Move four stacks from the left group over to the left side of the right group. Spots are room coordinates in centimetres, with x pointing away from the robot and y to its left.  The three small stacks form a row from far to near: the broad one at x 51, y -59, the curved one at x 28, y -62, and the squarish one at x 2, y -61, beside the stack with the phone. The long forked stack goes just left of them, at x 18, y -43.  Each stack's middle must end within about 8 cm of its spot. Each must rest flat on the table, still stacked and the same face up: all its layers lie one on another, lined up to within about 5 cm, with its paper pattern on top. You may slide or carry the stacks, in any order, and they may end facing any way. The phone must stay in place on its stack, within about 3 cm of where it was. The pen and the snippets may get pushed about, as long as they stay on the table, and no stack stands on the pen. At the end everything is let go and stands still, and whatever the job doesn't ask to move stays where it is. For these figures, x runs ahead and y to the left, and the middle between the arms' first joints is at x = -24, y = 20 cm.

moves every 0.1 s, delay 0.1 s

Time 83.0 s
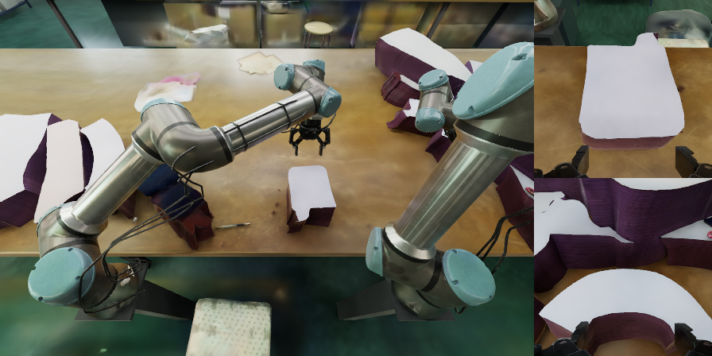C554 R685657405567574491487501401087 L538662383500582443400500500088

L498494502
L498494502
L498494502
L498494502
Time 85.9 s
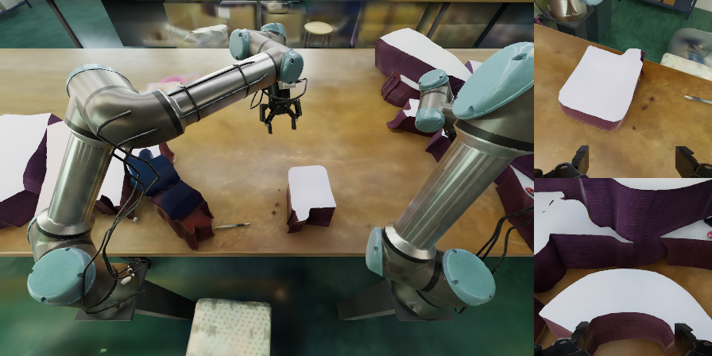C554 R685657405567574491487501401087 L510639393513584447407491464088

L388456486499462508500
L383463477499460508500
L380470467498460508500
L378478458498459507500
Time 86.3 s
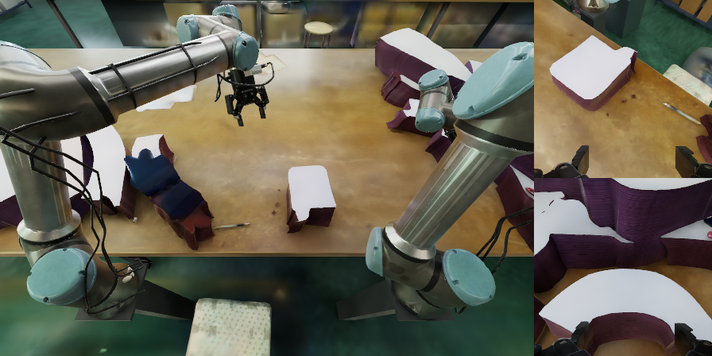C554 R685657405567574491486501401087 L480627390524585453427484434088

L407486464498469505500
L408494457497468505500
L409501450497467505500
L403508441496464505500
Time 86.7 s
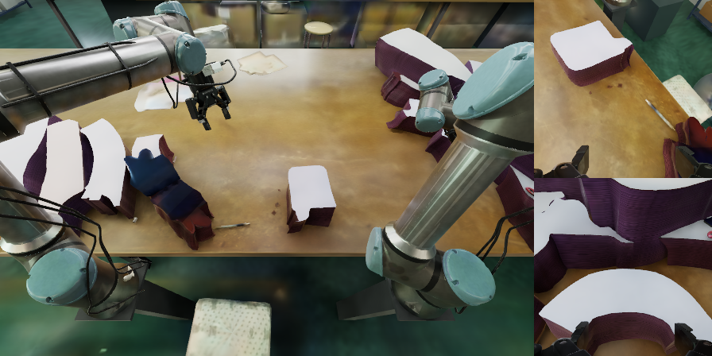C554 R685657405567574491486501401087 L455624381532585459449479416088

L400516433496462505500
L402525427495462505500
L407533423495462504500
L415540422494463504500
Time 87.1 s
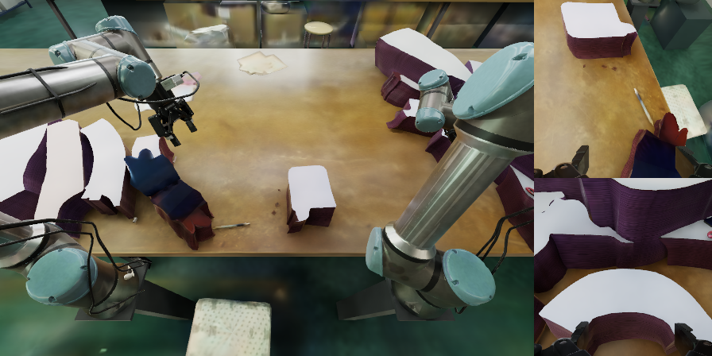C554 R685657405567574491486501401087 L434627368539586467475475406088

L423545423494464503500
L432549426494466502500
L441551430495469502500
L449551435495471501500
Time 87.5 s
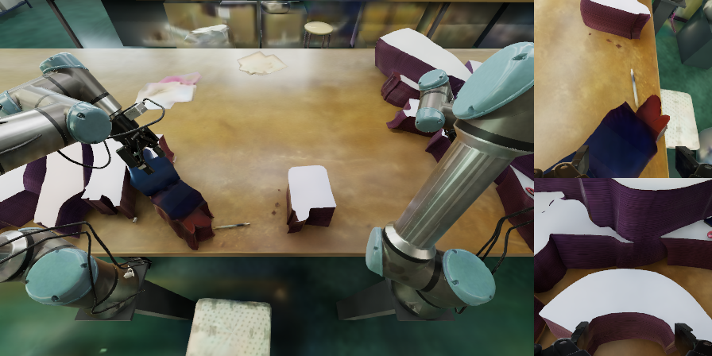C554 R685657405567574491486501401087 L412639348546586476508470405088

L458549442496475501500
L465545450496478501500
L472540458497481501500
L479533467497485500500
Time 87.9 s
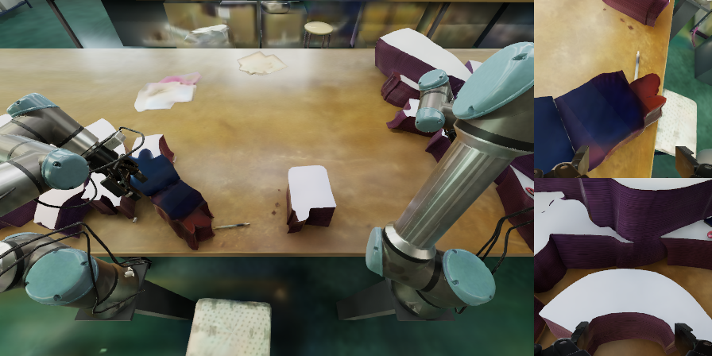C554 R685657405567574491486501401087 L402650335549586483527467410088

L486524476498489500500
L491515485499493500500
L496509491499496500500
L498504495
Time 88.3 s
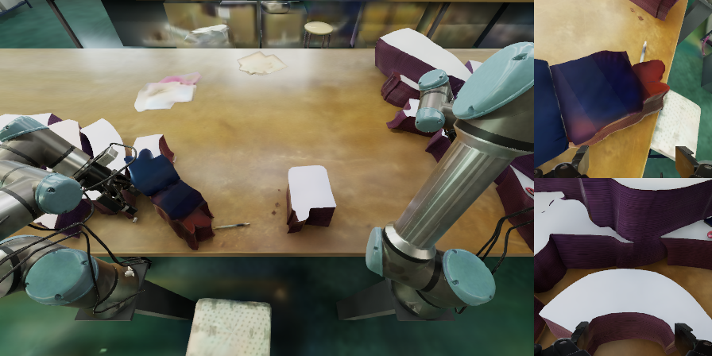C554 R685657405567574491486501401087 L399655330550585486535465413088

L499502498
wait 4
R495500503
R481502509500499501500
R458504519501498503500
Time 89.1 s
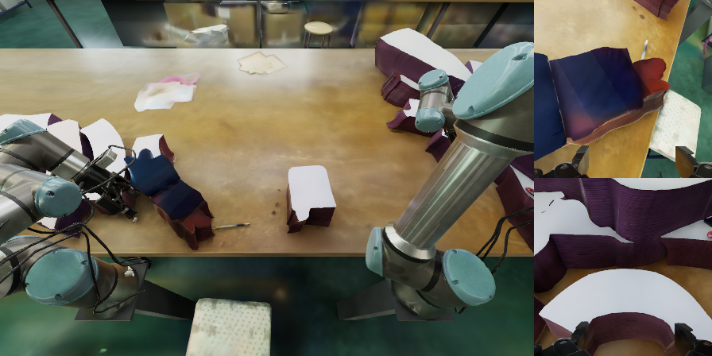C554 R685657406567574491486501401087 L398656329550585486536465414088

R430507529502496505500
R399511536503495507500
R368513538504494509500
R390511530503495507500
